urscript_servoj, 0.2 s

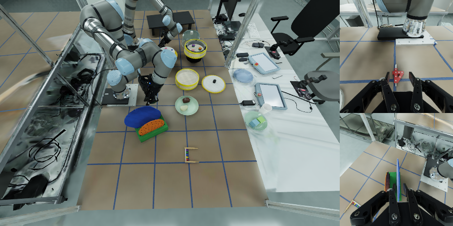R joints 43 -96 100 -86 -117 108, 285 -666 326, -46 -21 -86, -44 90 2, 30. L joints -89 -111 -115 -89 92 -179, 310 253 47, -71 2 -71, 2 100 1, 62. Camera 424 -1125 998, 0 49 -87, 100 -1 -1
servoj([0.7427, -1.6685, 1.7527, -1.4989, -2.0486, 1.8882]) # right
rq_move(168) # right
servoj([-1.5574, -1.9330, -2.0017, -1.5526, 1.6074, -3.1186]) # left
rq_move(74) # left

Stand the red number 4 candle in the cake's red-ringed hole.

rq_move(170) # right
servoj([-1.5614, -1.9396, -2.0038, -1.5508, 1.6099, -3.1174]) # left
